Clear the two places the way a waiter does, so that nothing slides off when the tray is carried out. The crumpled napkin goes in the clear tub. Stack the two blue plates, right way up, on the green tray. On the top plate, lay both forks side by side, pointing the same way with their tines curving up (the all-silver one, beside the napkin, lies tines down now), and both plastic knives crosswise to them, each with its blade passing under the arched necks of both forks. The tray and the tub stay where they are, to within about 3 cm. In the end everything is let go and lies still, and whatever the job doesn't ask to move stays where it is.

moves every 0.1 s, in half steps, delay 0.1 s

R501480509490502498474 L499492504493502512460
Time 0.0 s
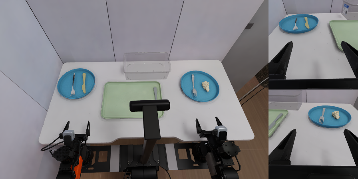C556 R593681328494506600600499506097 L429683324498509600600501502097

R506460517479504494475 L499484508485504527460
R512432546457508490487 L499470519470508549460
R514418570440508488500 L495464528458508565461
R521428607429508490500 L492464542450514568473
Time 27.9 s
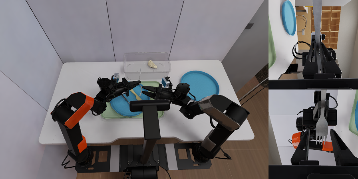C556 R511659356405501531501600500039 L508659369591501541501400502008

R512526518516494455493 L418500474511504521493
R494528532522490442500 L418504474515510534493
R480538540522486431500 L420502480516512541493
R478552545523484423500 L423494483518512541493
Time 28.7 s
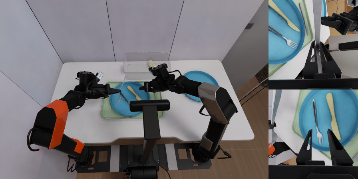C556 R509677370440573532579549536030 L481667358586543527549416478008

R464602533513482422500 L412518479518518559493
R470586523507486445500 L405522478518518563493
R484554513501494470500 L406524476517520562493
R490528505500498489500 L407524475517520562493
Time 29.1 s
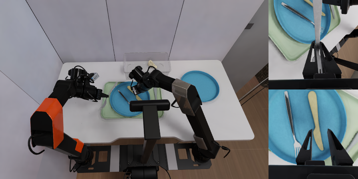C556 R505692376476590537588504547030 L464671353564573523574449456008

R497510501 L409522475519520561493
L409520473522520560493
R496496499 L431512478517514545493
R498496499 L453508477511508532493
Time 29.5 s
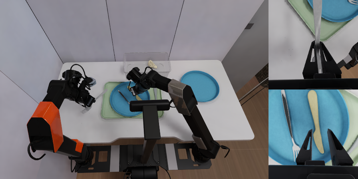C556 R504694377479590537588501547030 L446676349532591527579490440008

L477504487507504516493
L494500493
hold
hold
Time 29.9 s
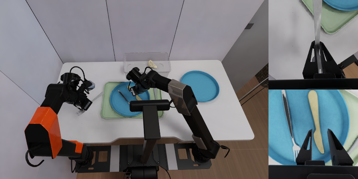C556 R504694377479590537588501547030 L442677347523593529578500437008

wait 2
R496514500500490500500
R492526503500482500500
R497540503498482499500
R499548504498484499500
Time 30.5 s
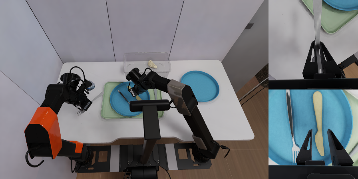C556 R502696377475590536583500556030 L442677347523593529578501437008

R504544506498492499500
R507536505
R505524504
R506516502
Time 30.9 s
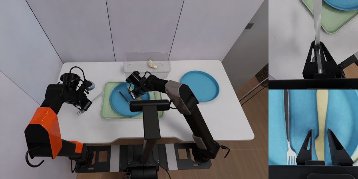C556 R501703377473590535580500561030 L442677347523593529578501437008

R505510504
R505506504
R505504504500502500470
R503504503500502500470
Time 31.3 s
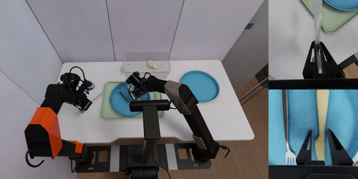C556 R501704377473590535580500561023 L442677347523593529578501437008

R504504501498502499485
R504504501498500499489
R506504502498500499489
R506506502498502499489
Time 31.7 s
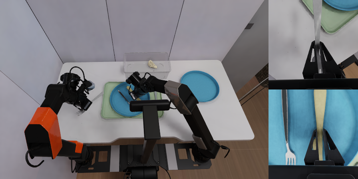C556 R501704377473590535580500561012 L442677347523593529578501437008

R506504502
R506504502
R503504503
R503504503
R505504504
R506504502
R505504504
R505504504
R503504503
R503504503
R506504502
R506504502
R505504504
R505504504
R503504503
R505504504
R505504504
R505504504
R503504503
R503504503
R505504504
R506490502
R506476502
R518456505
R529440509501504503490
R575446516501510503490
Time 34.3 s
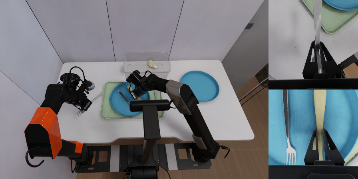C556 R503700376475591533580500560012 L442677347523593529578501437008

R612456522501512503490
R643468524502516501490
R648470523503518503490
R648472521503518503490
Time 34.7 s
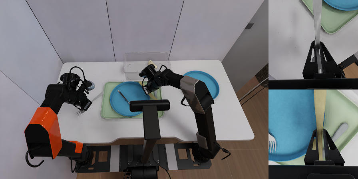C556 R524695381477591535584500555012 L442677347523593529578501437008

R650474524503518503490
R649482526503518503490
R648488528503518503490
R648494528502518501490
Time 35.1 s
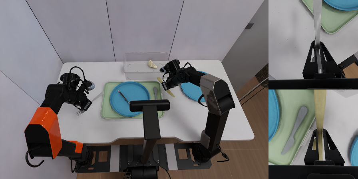C556 R552692386480591538589500546012 L442677347523593529578501437008

R649498530502518501490
R646504533502518501490
R648510534502520501490
R643516536499518502490
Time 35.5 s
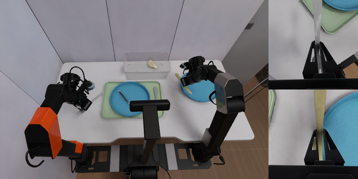C556 R581692392484590541593499538012 L442677347523593529578501437008

R640522537497518501490
R608536531497516501490
R576552519497512501490
R535560509
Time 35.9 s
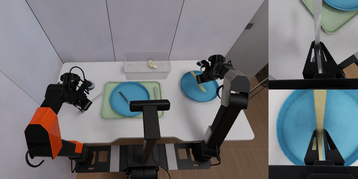C556 R605696398488590543596499528012 L442677347523593529578501437008

R513560501
R504544495
R504526495
R503512499
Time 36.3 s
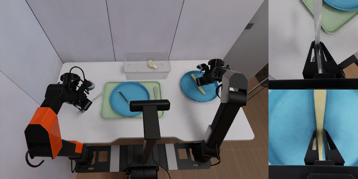C556 R607705399489590542596499527012 L442677347523593529578501437008

R504506500
R503504499
R503504499
R503504497
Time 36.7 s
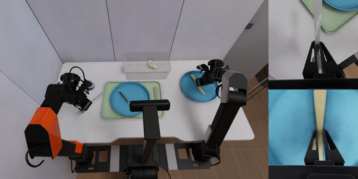C556 R607706399489590542596499527012 L442677347523593529578501437008

R503502499
R503502499
R503502499
R503502499
hold
R503502499
hold
R503502499
R503502499
R503502499
R503502499
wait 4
R500500500500500500514
R502498501500500500510
R500486500500500500506
R500474500
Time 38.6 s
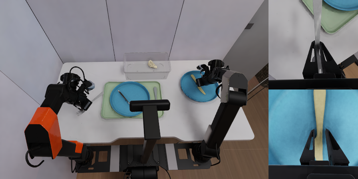C556 R607706399488590542596500527021 L442677347523593529578501437008

R477456493
R456442487503504499500
R414446473503506499505
R383452463504508500505
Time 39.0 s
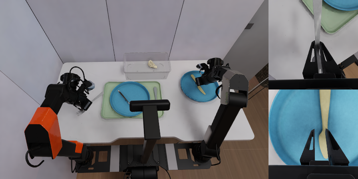C556 R603700397490591541597501523022 L442677347523593529578501437008

R368464453504506500500
R367468450504504500500
R367474450503506499500
R367480450503506499500
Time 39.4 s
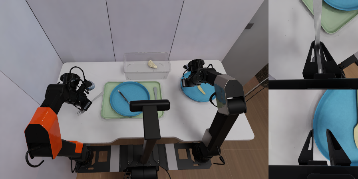C556 R578694389493590542599501514025 L442677347523593529578501437008

R368490449500504500500
R368496449500504500500
R371502452500506500500
R371510452500504500500
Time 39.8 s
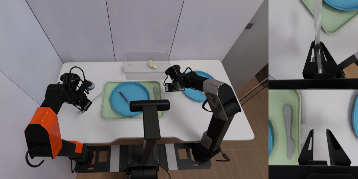C556 R553693378496590543600502506025 L442677347523593529578501437008

R400512463499502497500
R427512474499500497500
R464508488
R487504495
